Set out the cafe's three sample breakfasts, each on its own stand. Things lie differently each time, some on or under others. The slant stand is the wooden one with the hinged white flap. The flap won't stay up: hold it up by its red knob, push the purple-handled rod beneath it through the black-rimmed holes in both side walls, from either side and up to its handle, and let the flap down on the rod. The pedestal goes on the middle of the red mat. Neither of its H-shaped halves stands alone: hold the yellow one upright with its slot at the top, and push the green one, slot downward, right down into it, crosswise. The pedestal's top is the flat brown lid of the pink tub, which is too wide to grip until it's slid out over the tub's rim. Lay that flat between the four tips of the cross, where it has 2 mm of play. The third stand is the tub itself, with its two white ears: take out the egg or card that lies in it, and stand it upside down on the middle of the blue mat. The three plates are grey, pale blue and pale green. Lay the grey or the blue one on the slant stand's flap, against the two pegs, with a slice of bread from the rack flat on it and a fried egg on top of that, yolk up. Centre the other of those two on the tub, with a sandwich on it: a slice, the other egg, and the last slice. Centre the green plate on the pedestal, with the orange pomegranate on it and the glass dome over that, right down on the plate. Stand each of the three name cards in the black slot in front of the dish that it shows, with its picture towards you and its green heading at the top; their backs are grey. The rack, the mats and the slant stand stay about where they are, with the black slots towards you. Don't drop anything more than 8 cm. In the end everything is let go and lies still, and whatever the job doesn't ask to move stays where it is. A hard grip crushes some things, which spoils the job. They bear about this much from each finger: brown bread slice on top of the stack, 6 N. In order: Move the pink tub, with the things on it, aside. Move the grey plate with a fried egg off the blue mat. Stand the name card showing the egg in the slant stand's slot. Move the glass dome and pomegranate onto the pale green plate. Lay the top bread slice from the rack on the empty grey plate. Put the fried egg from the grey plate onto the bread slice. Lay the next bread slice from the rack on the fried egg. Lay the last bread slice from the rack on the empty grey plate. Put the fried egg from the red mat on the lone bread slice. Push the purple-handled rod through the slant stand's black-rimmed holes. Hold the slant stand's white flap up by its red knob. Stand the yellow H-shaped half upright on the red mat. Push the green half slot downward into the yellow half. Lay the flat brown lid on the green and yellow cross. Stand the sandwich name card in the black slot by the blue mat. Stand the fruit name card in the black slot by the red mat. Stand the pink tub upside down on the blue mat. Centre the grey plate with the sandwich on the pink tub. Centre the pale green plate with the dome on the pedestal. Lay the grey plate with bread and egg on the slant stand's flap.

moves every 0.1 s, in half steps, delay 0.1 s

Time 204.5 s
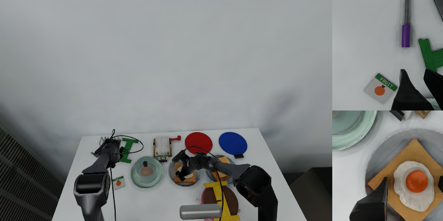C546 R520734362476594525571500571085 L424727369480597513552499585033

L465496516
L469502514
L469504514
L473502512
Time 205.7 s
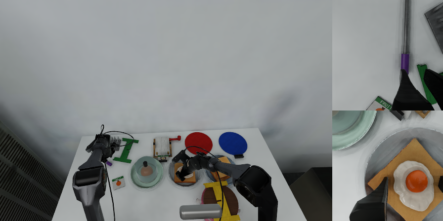C546 R520734362476594524571500571085 L412728376481597513552499585033

L497498498
L497498498
L496498499
L496498499
hold
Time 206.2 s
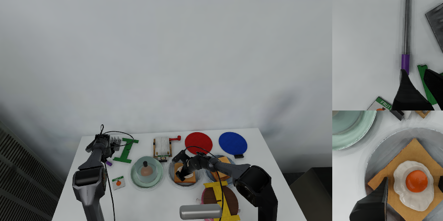C546 R520734362476594524571500571085 L412728376481597512552500585033

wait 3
L498518499502498501500
L497534500
L497542498
L496542499
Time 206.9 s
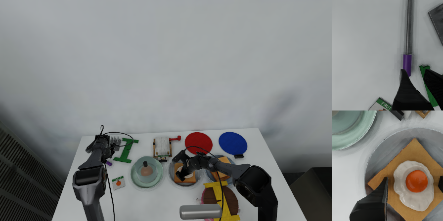C546 R520734362476594524571500571085 L412730376481598511552500586033

L494534501
L493528502
L493524502
L494518501
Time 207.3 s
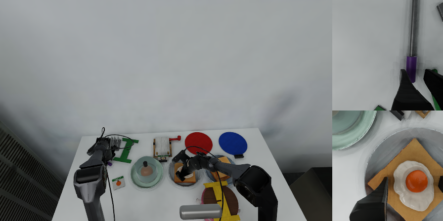C546 R520734362476594524571500571085 L411735376482598511552500586033

L494518501
L494520501
L494522501
L494518501
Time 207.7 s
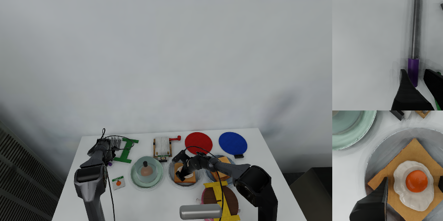C546 R520734362476594524571500571085 L411738376482598511552500586033

L496510499
L496506499
L496504499
L496504499
L497504500
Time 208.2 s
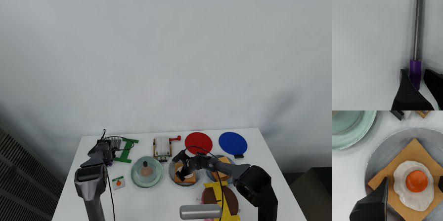C546 R520734362476594524571500571085 L411739376482598511551500586033

hold
hold
hold
hold
